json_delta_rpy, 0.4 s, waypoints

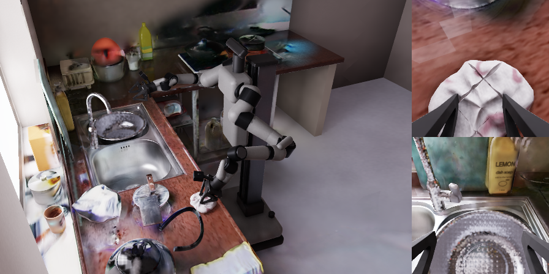R 518 -323 174, 98 9 -20, 9 -100 0, 89. L 370 445 36, 58 -19 -79, -28 -96 2, 46. Base. Camera 725 1520 1126, -27 -78 -56, -95 33 0

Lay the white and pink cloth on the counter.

{"right": {"position": {"x": -0.1, "y": 0.1, "z": 0.0}}, "left": {"position": {"x": 2.1, "y": 0.9, "z": 2.1}, "rotation": {"roll": 0.2, "pitch": 0.1, "yaw": 0.0}, "grip": 0.85}}
